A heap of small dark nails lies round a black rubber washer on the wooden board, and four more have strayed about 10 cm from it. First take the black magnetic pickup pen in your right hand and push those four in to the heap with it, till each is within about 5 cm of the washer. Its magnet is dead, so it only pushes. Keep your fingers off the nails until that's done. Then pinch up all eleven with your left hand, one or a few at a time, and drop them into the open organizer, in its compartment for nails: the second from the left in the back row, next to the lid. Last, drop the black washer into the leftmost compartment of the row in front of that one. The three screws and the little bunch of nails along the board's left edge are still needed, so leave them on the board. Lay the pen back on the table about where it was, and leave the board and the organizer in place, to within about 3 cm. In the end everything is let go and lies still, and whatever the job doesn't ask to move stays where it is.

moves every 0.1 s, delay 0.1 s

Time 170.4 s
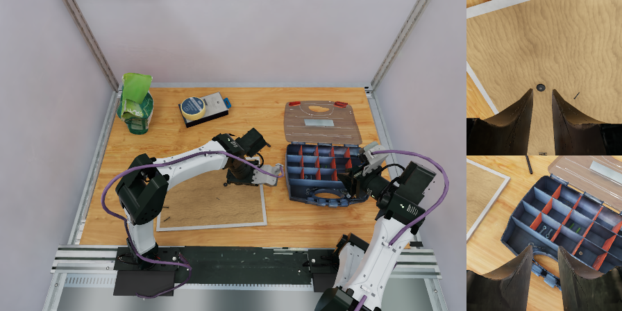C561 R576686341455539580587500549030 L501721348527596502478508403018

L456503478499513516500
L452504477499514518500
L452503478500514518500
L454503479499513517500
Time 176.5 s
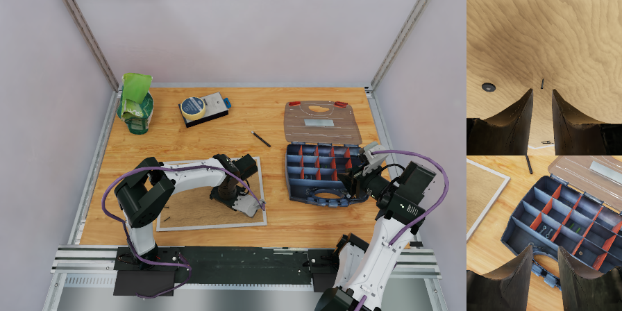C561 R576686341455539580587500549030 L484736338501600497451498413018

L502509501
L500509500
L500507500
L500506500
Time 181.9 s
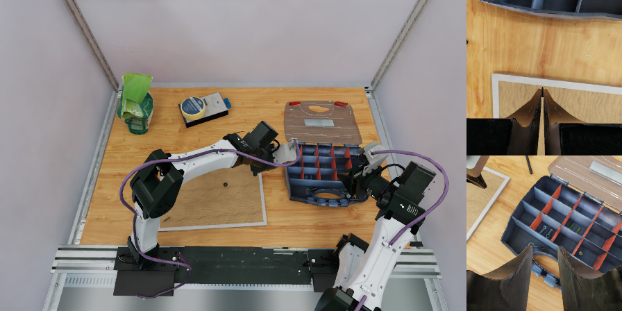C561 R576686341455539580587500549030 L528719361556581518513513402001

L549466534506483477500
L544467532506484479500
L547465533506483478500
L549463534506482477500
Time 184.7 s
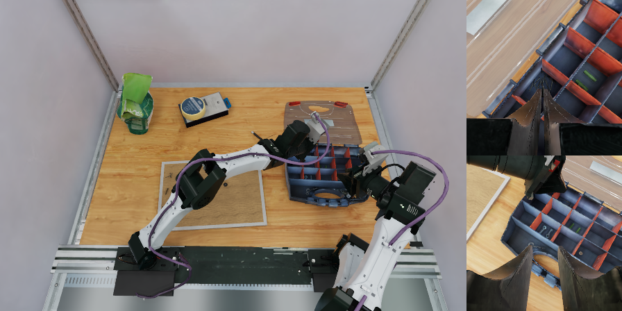C561 R576686341455539580587500549030 L567718382573548549556499417001

L508483507505499494500
L508483507505499494500
L508482507505499494500
L508483507505499494500
L508482507505499493500
L508483507505499494500
L508483507505499494500
L508483507505499494500
L508482507505499494500
L508483507505499494500
L508483507505499494500
L507484506505499494500
L507485506504499494500
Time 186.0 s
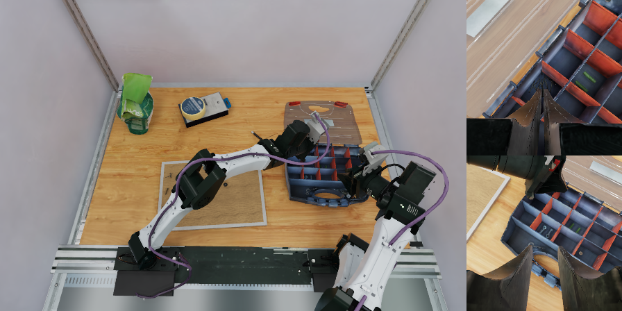C561 R576686341455539580587500549030 L567718382573547549556499417001

L507485506504499495500
L506487506504499495500
L506487506504499495500
L506487505504499495500
L506487505504499495500
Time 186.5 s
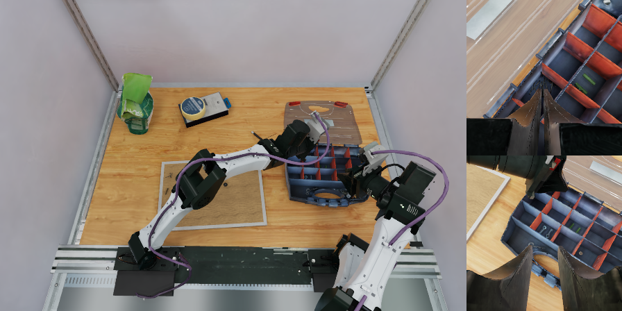C561 R576686341455539580587500549030 L568717382574546549556499417001

L505487505503499496500
L505488505503499496500
L505488505503499496500
L505488505503499496518
L505488505503499496518
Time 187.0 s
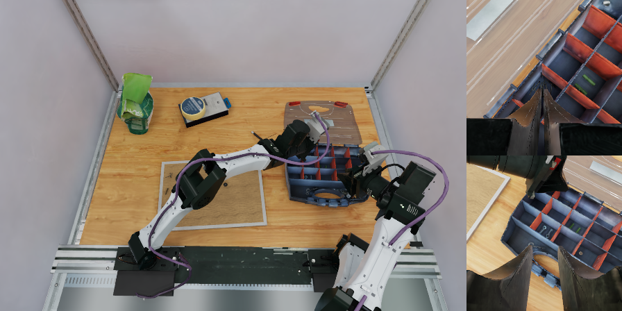C561 R576686341455539580587500549030 L568717382574546549556499417003

L505488505503499496514
L505488505503499496500
L505489505503499496500
L504491504503499497500
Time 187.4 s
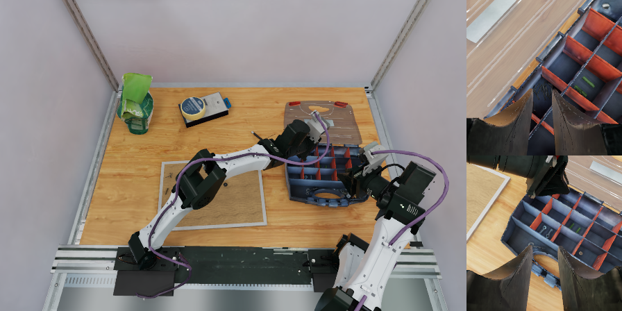C561 R576686341455539580587500549030 L568716383575544550556499417019

L503493503
L487494503498498503500
L471495502494497509500
L466496502493497510500
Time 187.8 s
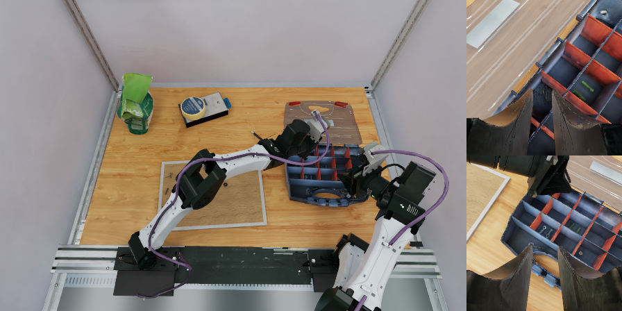C561 R576686341455539580587500549030 L569716383575543550556499417019

L457490494491497513505
L449480491491497513505
L443474487490498514500
L441475483490498515500
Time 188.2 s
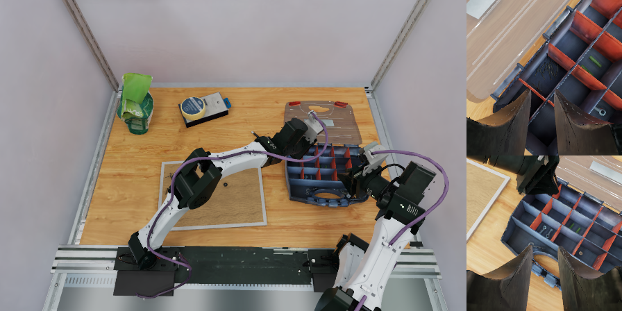C561 R576686341455539580587500549030 L561717381569555547557499418023

L440482480489499516500
L438492476487499518500
L448500479488500516500
L447502479487500516507
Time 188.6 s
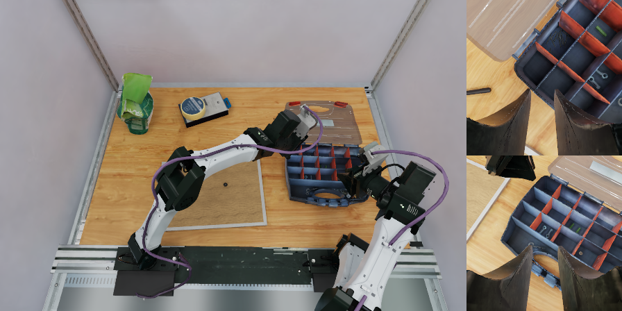C561 R576686341455539580587500549030 L548711377561566544558500419023

L445502478487500516507
L439501475486500518505
L449496479489500514500
L448496478489500514500
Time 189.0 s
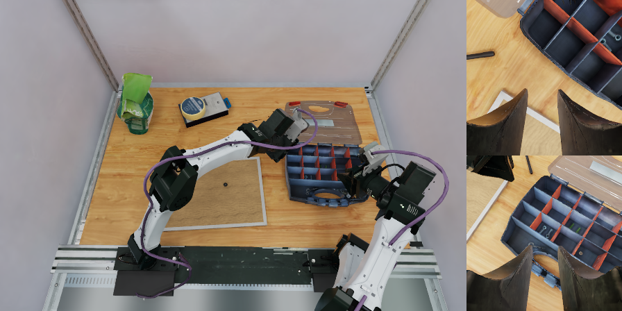C561 R576686341455539580587500549030 L537713373551577537558500419030

L446500476488500515500
L439504472486500517500
L449502477488499514500
L447503478489499514500
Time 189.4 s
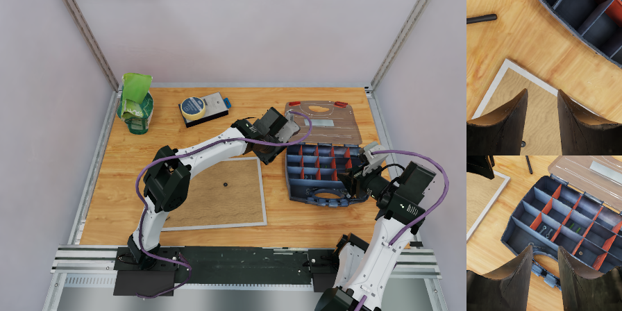C561 R576686341455539580587500549030 L527714369542586530558500419030

L446504477489499515500
L439507475488499518500
L448503480490499515500
L447504479490498515500
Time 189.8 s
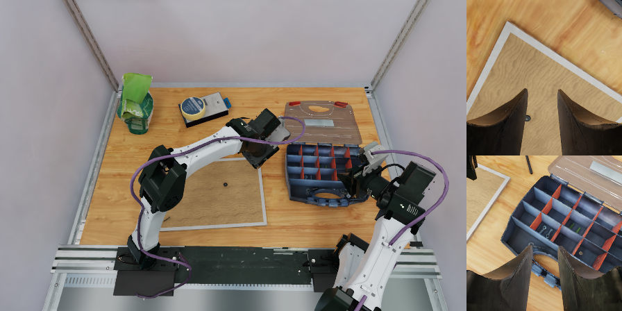C561 R576686341455539580587500549030 L517717364532592523558500419030

L444505478490498516500
L438507475488498519500
L448502480491499516500
L447503479490499516500
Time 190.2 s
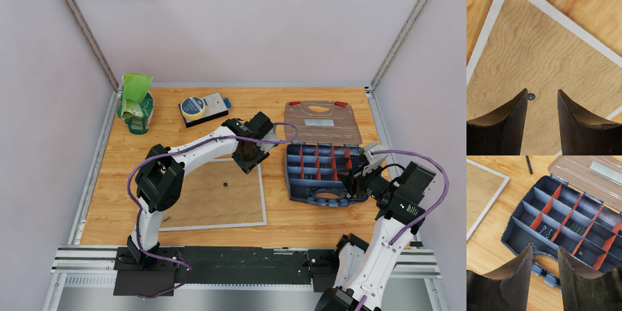C561 R576686341455539580587500549030 L507721361521597516559500419030

L444505476489499517500
L438507472487499519500
L447502477489499516500
L459507483492499514500
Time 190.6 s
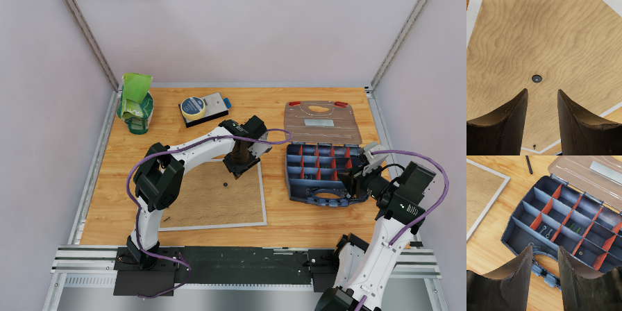C561 R576686341455539580587500549030 L497725357510599508559501419030

L470510487494499511500
L475516489494499510500
L476519490494499510500
L478520491494499510500
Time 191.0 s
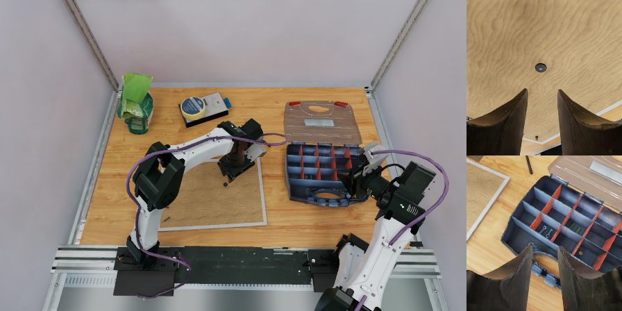C561 R576686341455539580587500549030 L493728355504600505559501419030

L479518491494499509500
L483512491495500507500
L487507492496500505500
L490505492496501503500
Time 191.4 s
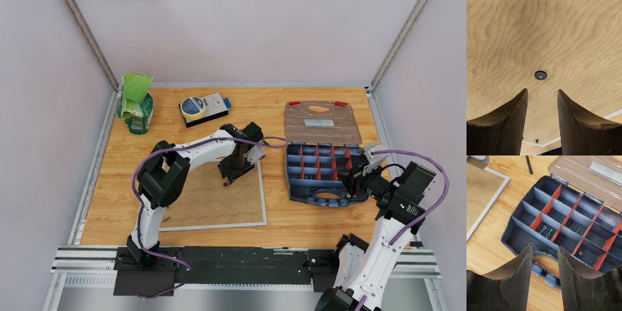C561 R576686341455539580587500549030 L492732355502600504559502419030

L492505490496501503500
L493505489496502502500
L493505488495502503500
L490505488495501503500
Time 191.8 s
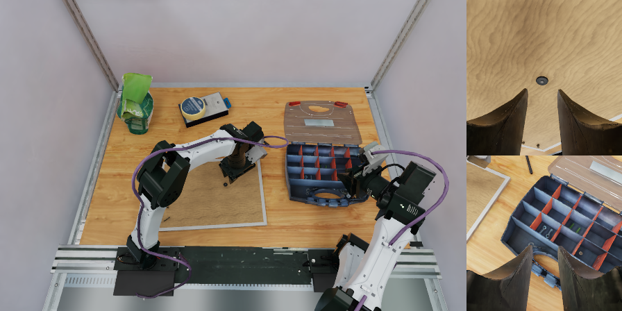C561 R576686341455539580587500549030 L493732357504600506558502419030

L488504487494500504500
L488504486494500504500
L487504486494500505500
L487504486494500505500
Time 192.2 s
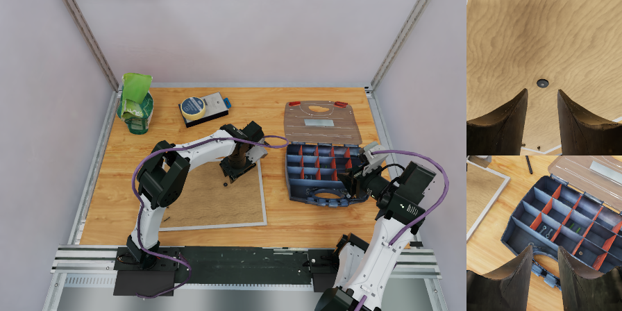C561 R576686341455539580587500549030 L494732357505600506558502418030

L487504486494500505500
L487504486494500505500
L487504486494500505500
L488504486494500504500
L490503489495500503500
L492501491496500502500
L495499494497500502500
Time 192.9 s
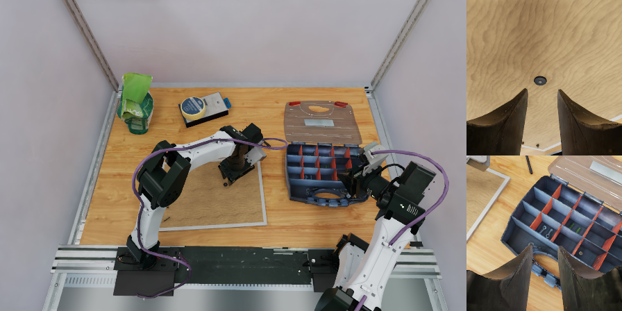C561 R576686341455539580587500549030 L492733355503600504558501418030

L495499495
L495498496
L496498496
L496498497
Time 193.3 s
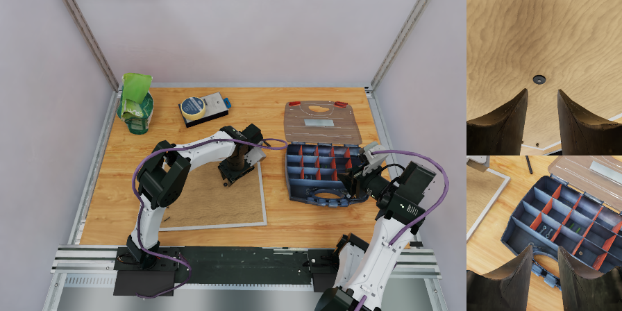C561 R576686341455539580587500549030 L492733355503600503558501418030

L496498497
L496498497
L497498497
L497498497
L497498497
L496498497
L497498497
L497498498
L498498498
L498499499
L498499499
L499498508500499499500
L500498517502497498500
L501502518502498498500
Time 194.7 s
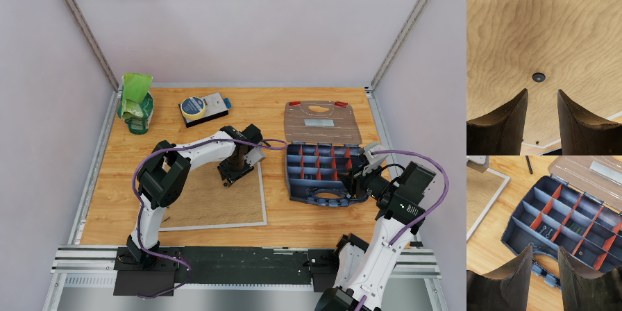C561 R576686341455539580587500549030 L491734354502600502558501418030

L503503519502498498500
L503504510501500498500
L505503503501501499500
L505501499501502499500
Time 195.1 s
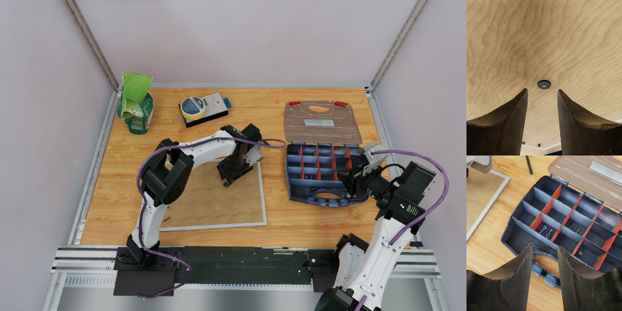C561 R576686341455539580587500549030 L491736356501600501558500419030

L505504499
L503507500
L502510500
L501509500
L500509499
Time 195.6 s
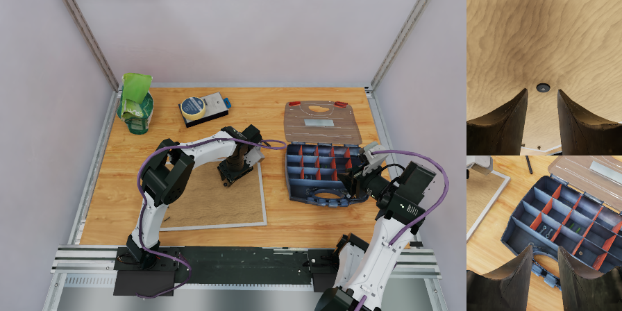C561 R576686341455539580587500549030 L491737355501600501558500418030

L499509498
L499507498
L500505499
L500505499
